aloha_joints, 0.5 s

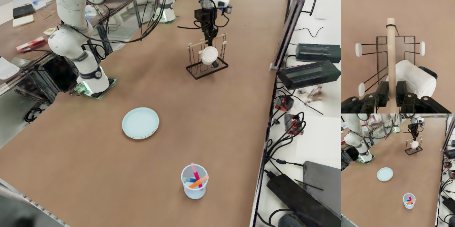R joints 5 33 33 -86 -19 115 -8, 603 357 206, 2 1 -100, 77 -64 1, 11. Camera 889 -582 738, -36 56 -75, 89 43 -11
[0.082, 0.582, 0.572, -1.501, -0.327, 2.006, -0.143, 0.17]

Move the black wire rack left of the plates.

[0.048, 0.284, 0.655, -1.868, -0.194, 2.089, -0.017, 0.00]
